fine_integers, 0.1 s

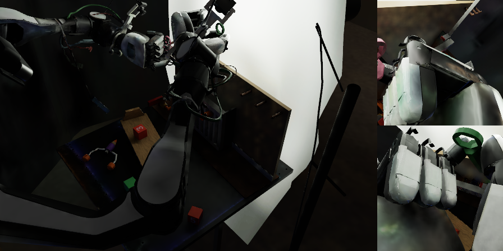R 616 -31 356, 78 -3 -62, -6 -100 -3, 14, tips 38 91 63, 38 50 69, 24 73 2, 39 70 -12, 51 69 -27. L 625 202 202, 84 -15 -51, -16 -99 3, 12, tips 13 -93 84, 10 -55 85, 14 -77 23, 30 -77 13, 48 -76 3. Camera 55 -595 775, 47 58 -67, 77 -63 0
61553,-3136,35638,-28224,1061,-13686,1422,3753,9064,6265,3837,4955,6876,2378,7270,242,3856,7033,-1175,5148,6859,-2709,62464,20162,20167,26363,-1895,14896,1168,1261,-9309,8432,1050,-5489,8491,1389,-7697,2325,3049,-7672,1301,4829,-7569,340

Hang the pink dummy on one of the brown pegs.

61896,-2983,35738,-28263,1284,-13819,0,3762,9077,6264,3837,4951,6877,2377,7270,241,3856,7033,-1175,5147,6859,-2709,63294,19460,19609,26285,-2117,14810,0,1259,-9326,8438,1049,-5483,8493,1389,-7697,2325,3049,-7672,1302,4829,-7569,340
